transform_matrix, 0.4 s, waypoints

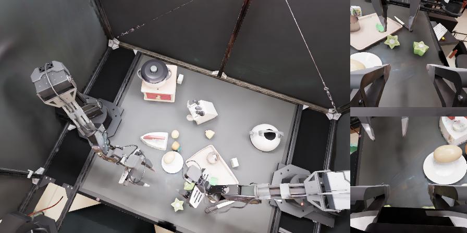R -145 3 95, -6 74 -67, 95 -17 -27, 56. L -164 130 102, -14 -89 -44, -98 6 21, 56. Camera -175 27 1064, 29 10 -95, 34 -94 1
right matrix: 0.314 0.947 -0.059 -0.145 0.651 -0.170 0.739 0.003 0.691 -0.271 -0.671 0.095; gripper: 0.056
left matrix: 0.163 -0.976 -0.145 -0.164 -0.457 0.055 -0.888 0.130 0.874 0.211 -0.437 0.102; gripper: 0.056

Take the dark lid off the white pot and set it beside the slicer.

right matrix: 0.308 0.951 -0.031 -0.145 0.659 -0.190 0.727 0.001 0.686 -0.244 -0.685 0.115
left matrix: 0.248 -0.954 -0.169 -0.121 -0.507 0.021 -0.862 0.146 0.826 0.299 -0.479 0.118
